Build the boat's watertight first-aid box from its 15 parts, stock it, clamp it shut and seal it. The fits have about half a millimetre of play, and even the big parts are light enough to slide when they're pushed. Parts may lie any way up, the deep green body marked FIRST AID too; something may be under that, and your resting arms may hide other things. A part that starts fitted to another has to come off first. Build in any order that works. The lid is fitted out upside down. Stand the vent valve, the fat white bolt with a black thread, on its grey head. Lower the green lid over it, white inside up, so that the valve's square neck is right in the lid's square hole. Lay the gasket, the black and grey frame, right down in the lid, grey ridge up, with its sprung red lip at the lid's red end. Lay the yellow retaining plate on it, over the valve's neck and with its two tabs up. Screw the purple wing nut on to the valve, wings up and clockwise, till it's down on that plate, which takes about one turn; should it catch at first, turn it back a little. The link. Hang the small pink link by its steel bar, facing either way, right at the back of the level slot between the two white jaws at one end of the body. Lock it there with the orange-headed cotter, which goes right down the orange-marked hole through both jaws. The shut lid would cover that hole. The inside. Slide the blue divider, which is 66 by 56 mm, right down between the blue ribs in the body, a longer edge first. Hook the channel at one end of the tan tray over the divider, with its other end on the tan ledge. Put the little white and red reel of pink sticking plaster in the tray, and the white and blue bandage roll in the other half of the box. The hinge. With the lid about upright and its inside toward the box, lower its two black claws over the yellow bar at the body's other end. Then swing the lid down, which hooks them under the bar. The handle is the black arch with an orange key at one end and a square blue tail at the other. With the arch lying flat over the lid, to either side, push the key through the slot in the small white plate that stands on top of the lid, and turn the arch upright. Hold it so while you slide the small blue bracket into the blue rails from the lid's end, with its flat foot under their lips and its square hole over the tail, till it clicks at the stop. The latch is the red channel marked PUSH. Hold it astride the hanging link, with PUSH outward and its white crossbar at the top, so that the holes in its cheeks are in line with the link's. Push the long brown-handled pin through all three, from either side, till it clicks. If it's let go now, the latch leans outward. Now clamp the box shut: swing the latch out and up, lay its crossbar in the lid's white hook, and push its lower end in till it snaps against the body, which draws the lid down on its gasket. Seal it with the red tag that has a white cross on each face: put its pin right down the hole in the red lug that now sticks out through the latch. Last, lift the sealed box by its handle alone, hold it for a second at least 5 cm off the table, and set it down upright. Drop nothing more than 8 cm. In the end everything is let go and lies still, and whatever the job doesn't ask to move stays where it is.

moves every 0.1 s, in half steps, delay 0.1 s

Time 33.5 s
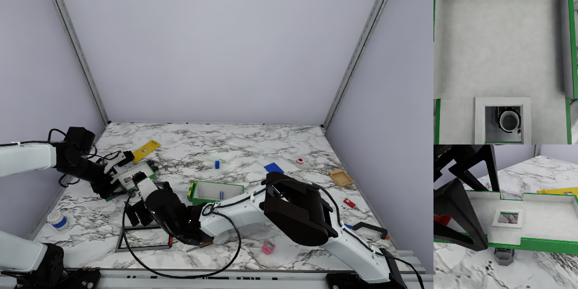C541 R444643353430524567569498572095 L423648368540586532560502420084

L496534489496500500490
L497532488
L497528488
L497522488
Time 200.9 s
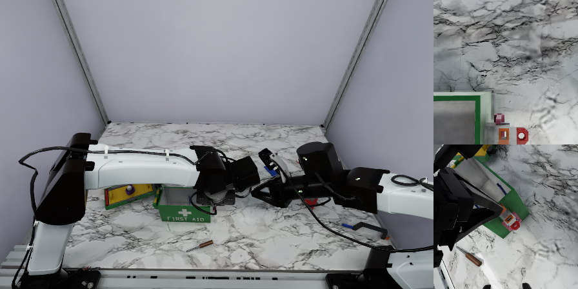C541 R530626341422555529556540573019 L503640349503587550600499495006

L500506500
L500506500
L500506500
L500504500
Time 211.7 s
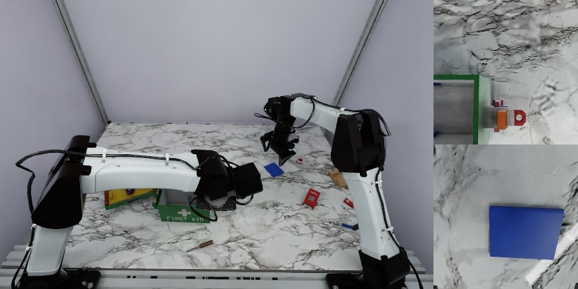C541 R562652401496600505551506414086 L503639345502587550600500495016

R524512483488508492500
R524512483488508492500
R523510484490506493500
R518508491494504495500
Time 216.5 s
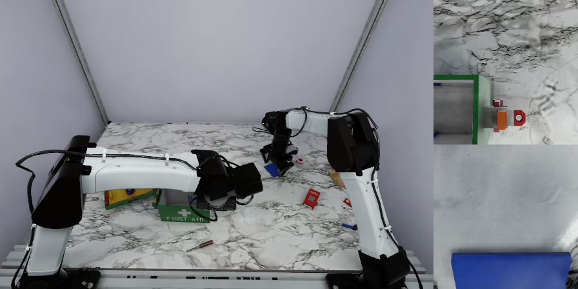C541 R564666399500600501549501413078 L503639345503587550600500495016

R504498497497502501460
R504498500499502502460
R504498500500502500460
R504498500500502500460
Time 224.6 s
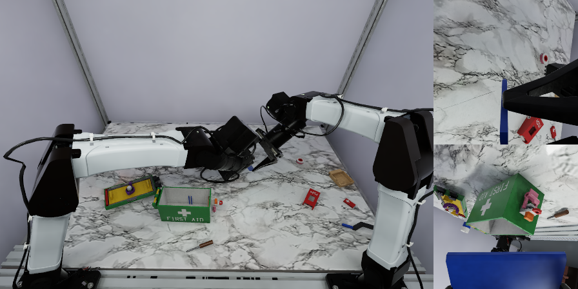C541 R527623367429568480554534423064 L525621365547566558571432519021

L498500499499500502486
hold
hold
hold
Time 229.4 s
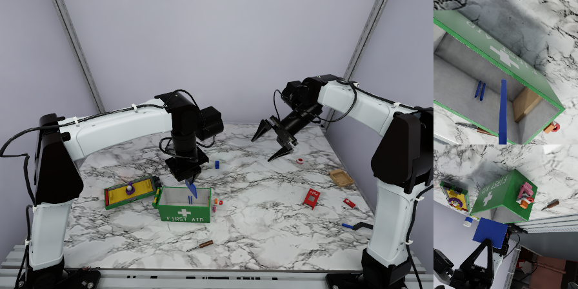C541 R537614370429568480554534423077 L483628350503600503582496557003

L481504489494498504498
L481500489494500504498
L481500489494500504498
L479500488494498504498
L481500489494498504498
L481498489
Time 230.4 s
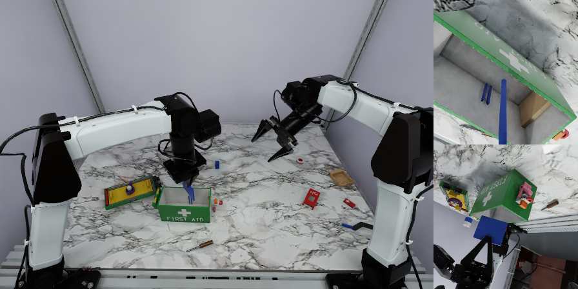C541 R537614369429568479554533423077 L481629350502600501582498558003

L495500496
hold
hold
hold
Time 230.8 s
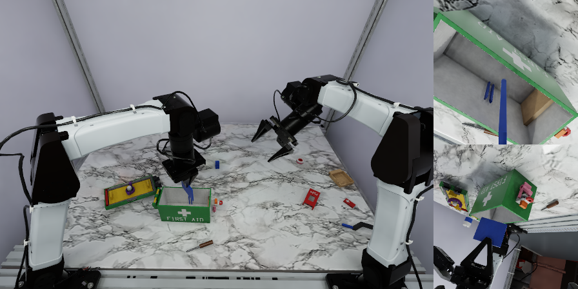C541 R537614369429568479554533423077 L481629349501600500582499558003

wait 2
L504520502501502498498
L505534503
L508540506502504496498
L512526508504512495498
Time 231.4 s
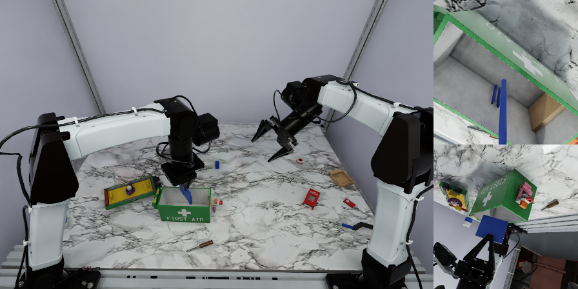C541 R537614369429568479554533423077 L479632348499600498582502558003

L512512508504520495498
L512504508505526494498
L514502509505530494498
L514502509505532494498
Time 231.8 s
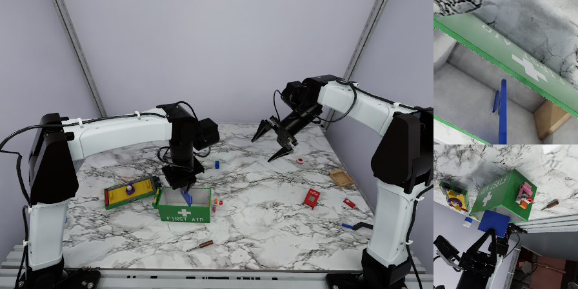C541 R537614369429568479554533423077 L479635348498600498586502552003

L514502507503534493498
L513504506503534495498
L513504506504536495498
L513502506504536495498
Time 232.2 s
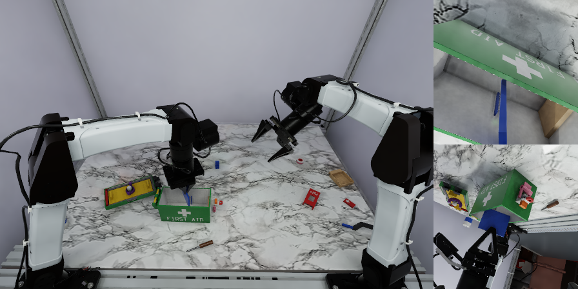C541 R537614369429568479554533423077 L479636349499600498593501537003

L511504505504536495498
L511504505503536495498
L509506504504536497498
L509504504504536497498
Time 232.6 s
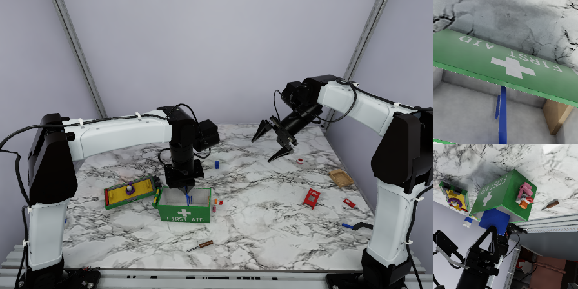C541 R537614369429568479554533423077 L479637349500600499597501524003

L509504504504536497498
L508506502502536496498
L508506502504536497498
L508510502504530497498
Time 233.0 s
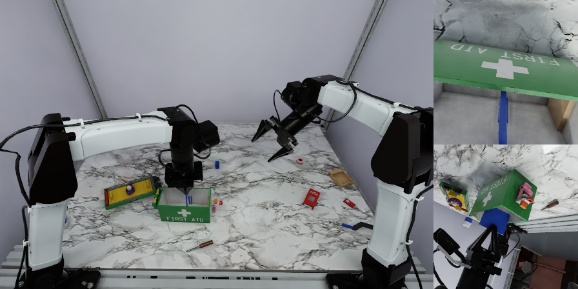C541 R537614369429568479554533423077 L479637350500600499600500509003

L510512503504526497498
L510510503502520496498
L510506503502514496498
L512502503502510496498
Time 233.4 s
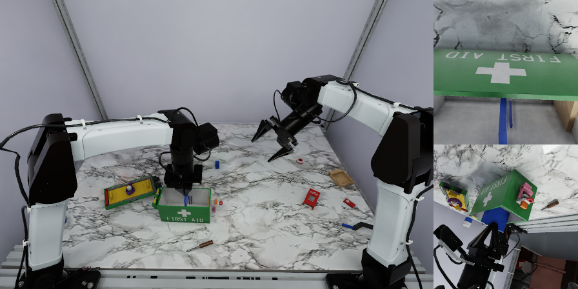C541 R537614369429568479554533423077 L479639350499600499600501498003

L512502503504506497498
L511502505504506497498
L509502504504504497498
L510502503
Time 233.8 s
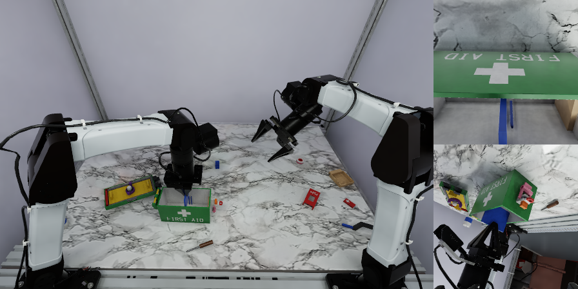C541 R537614369429568479554533423077 L479639350499600499600501496003

L508502502
L506502501
L505502503
L505502503
L505502503
L505502503
L503502504
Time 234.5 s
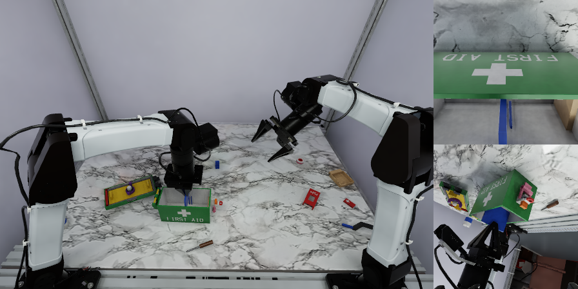C541 R537614369429568479554533423077 L480639350500600499600500495003

hold
hold
hold
L501504503501502498498
L503508504
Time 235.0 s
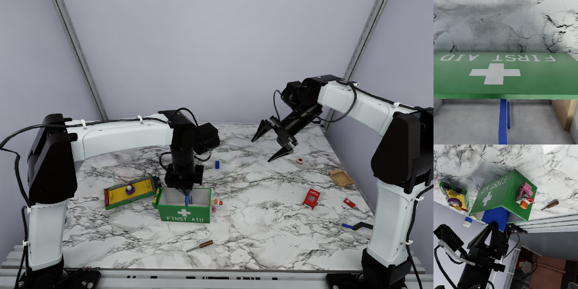C541 R537614369429568479554533423077 L480639350500600499600500495003

L504512502
L502510501
L500512500
L498512499
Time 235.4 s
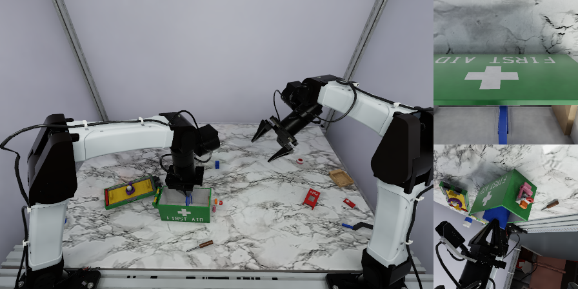C541 R537614369429568479554533423077 L480641350501600499600499494003

L498506499
hold
hold
hold
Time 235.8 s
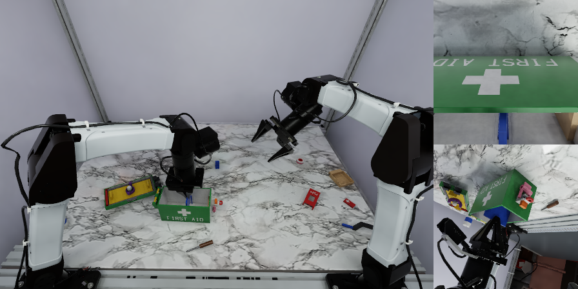C541 R537614369429568479554533423077 L480643350501600500600499494003

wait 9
L500508504
L500520509503500499498
L501532507
L504542506
L504530506
L505528504
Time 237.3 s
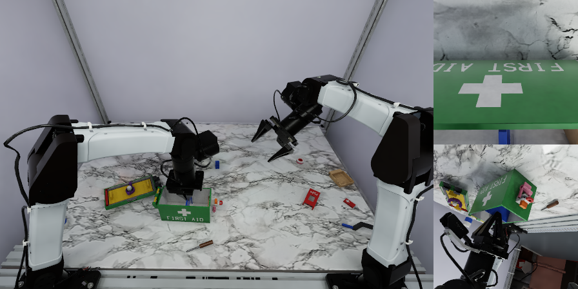C541 R537614369429568479554533423077 L480646351501600500600499494003

L505530504
L505534504
L504528506
L502528505
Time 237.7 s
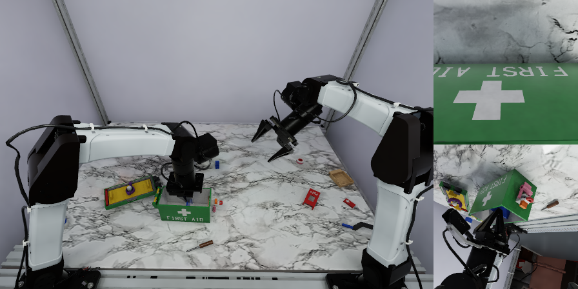C541 R537614369429568479554533423077 L480649351502600500600498494003

L503530504499500502498
L501534503
L501536503
L501534503
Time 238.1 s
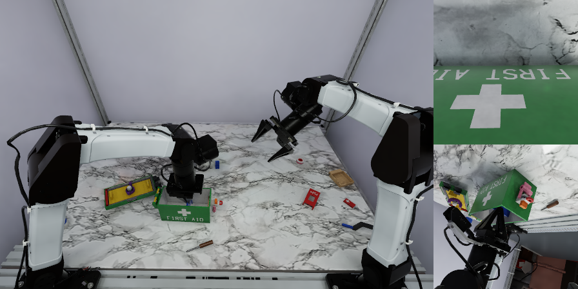C541 R537614369429568479554533423077 L480650350502600500600498494003

L501530503
L501526503
L501526503
L501526503
L501524503
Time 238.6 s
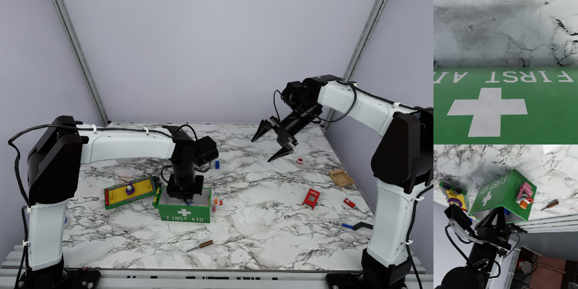C541 R537614369429568479554533423077 L480651350502600500600498494003

L501524503
L501522503
L501518503
L500506500
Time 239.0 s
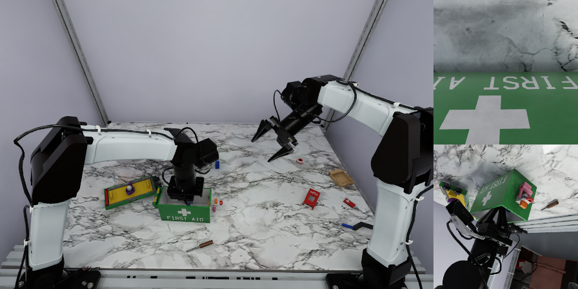C541 R537614369429568479554533423077 L480653351501600500600499494003

L500506500
L500506500
L500506500
L500506500
L500506500
L500506500
L500506500
L500506500
L500506500
L500502500
L500500500
L500500500500500500515
L500500500500500500515
L500500500500500500513
L495490496
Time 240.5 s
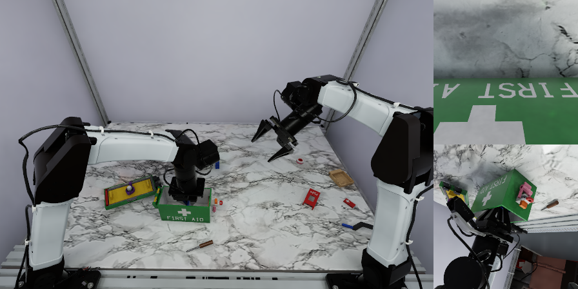C541 R537614369429568479554533423077 L481655351502600500600498493017

L494480495
L494480495
L494480495
L497480496
L496480498
L498482499
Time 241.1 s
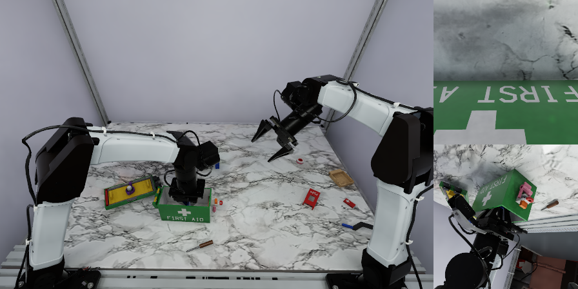C541 R537614369429568479554533423077 L481655351501600500600499493017

L500484500
L502490501
L502496501
hold
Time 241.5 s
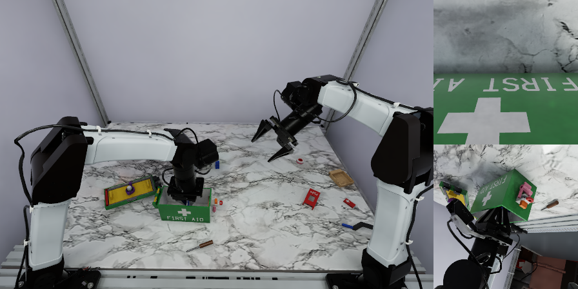C541 R537614369429568479554533423077 L480653351502600500600498493017

hold
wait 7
R519508502509496495460 L498488499499500502500
R536516504515490492460 L495474496498500504500
R561528507525482485461 L497464496
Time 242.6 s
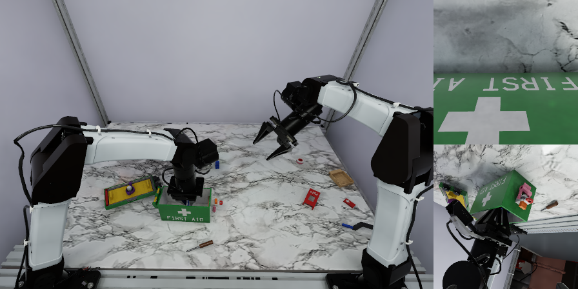C541 R538615370430568479555533423050 L480652351502600500600498493017

R580532509534476481484 L497460496499500502500
R590538507539470479491 L493474497
R595538506543468476500 L491486496
R593532505545464475500 L492492494
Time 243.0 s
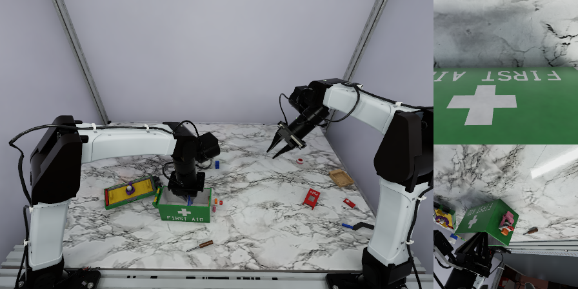C541 R549622372438576483564537432023 L481648351502600501600498493017

R594526507547464476500 L494494495
R565514509539470483500 L495494496
R565518511539470483500 L496494498
R570522516540468481500 L496494498
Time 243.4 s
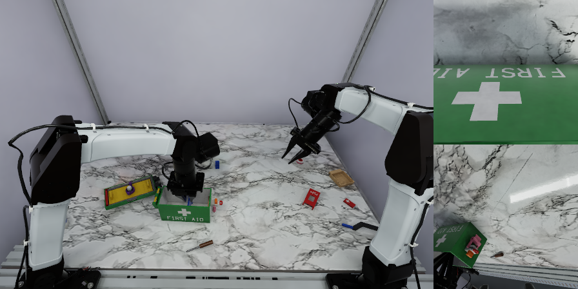C541 R562627372448585488575538447023 L481648351501600500600499493017

R556516513534474485500 L498496499
R567516519537474482500
R570518520543472481500
R557512516536476484500
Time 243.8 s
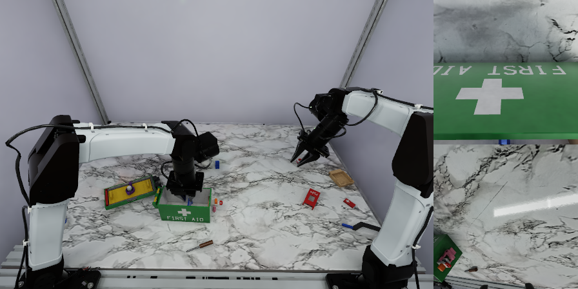C541 R571632373456589493583538460023 L480647351501600500600499493017

R566514520539474483500
R569518527543470481500
R554516521535474483500
R564516524538474481500
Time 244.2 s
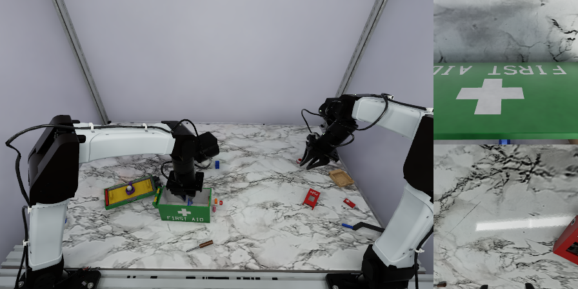C541 R580637374463593501589536473023 L480647351501600500600499493017

R568516530541470480500
R557512525535476483500
R567512528538474481500
R569516531543470479500
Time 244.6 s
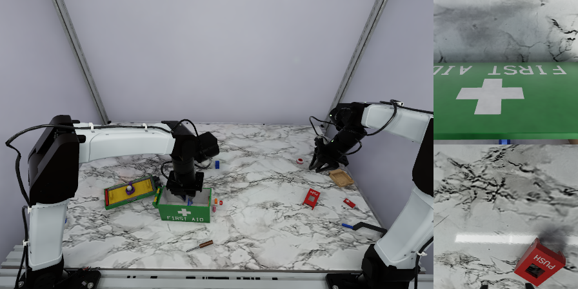C541 R590641375470595509594532487023 L480647351501600500600499493017

R557512525535474482500
R566512529539474479500
R570512538544470477500
R556508531538474481500
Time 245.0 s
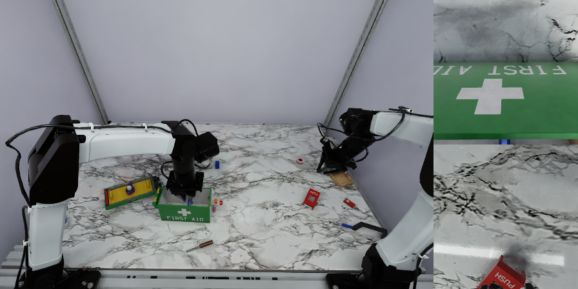C541 R598645376474595517596526498023 L480647351501600500600499493017

R569508533540474477500
R565506540543472476500
R555506533538474481500
R558504532536476480500
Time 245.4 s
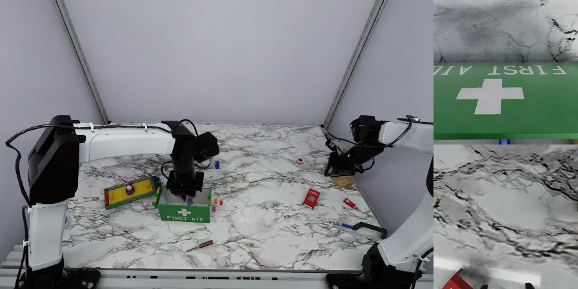C541 R607650377479594527598519510023 L480647351501600500600499493017

R552498536535476482500
R546496533534478481500
R541494531530480483500
R527488531527482486500
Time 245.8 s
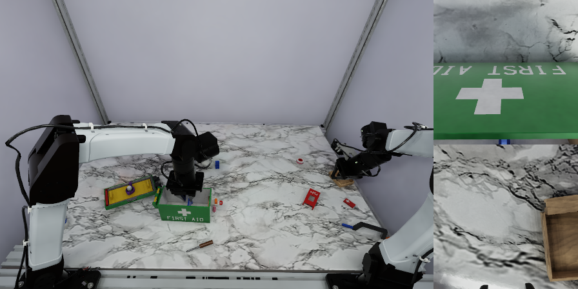C541 R615653378483592534598511519023 L480647351501600500600499493017

R522486528525484490500
R519488525524486492500
R518490522521488492500
R518490522521488492500
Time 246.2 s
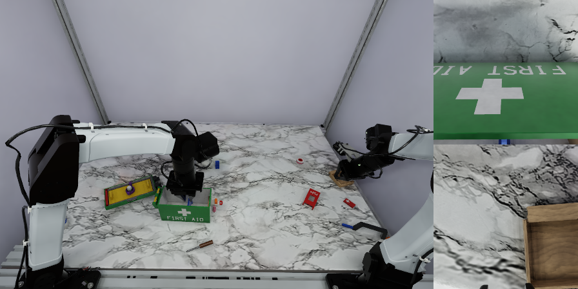C541 R619655380485591539597505524023 L480647351501600500600499493017

R517486524521488492500
R516488523520488494500
R510486520518490495500
R506484520515492496500
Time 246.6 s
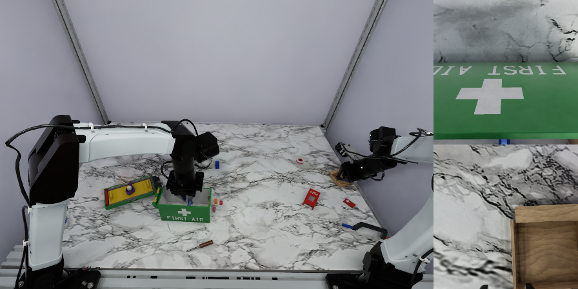C541 R621655380486590542596502527023 L480647351501600500600499493017

R502484519512492497500
R500484518512494499500
R501486516512494499500
R500484518512496499500
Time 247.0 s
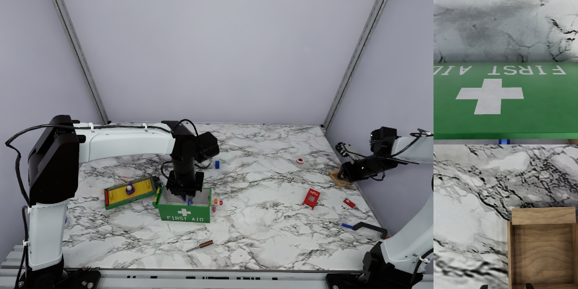C541 R622655381486589544596501529023 L480647351501600500600499493017

R500486513510496498500
R500490509507498499500
R499492506
R499494502
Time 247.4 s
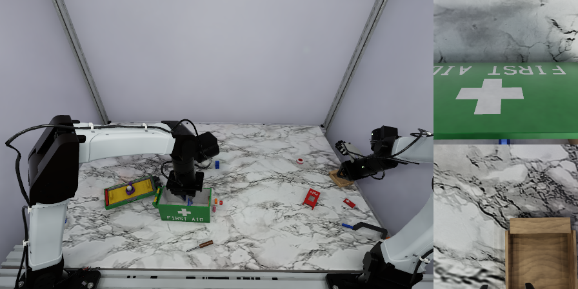C541 R622654383486587547595499530023 L480647351501600500600499493017

hold
hold
hold
hold
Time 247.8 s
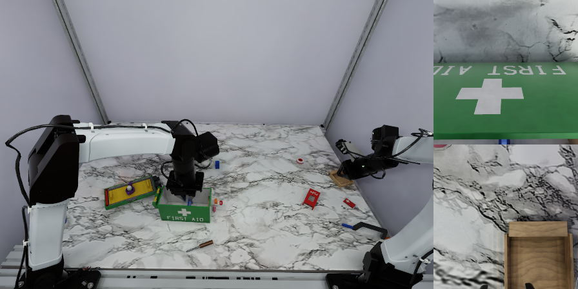C541 R622653383486587548595498530023 L480647351501600500600499493017

hold
R497516512
R492526521502500501500
R492528521
R492538521
R489542519
R490534517
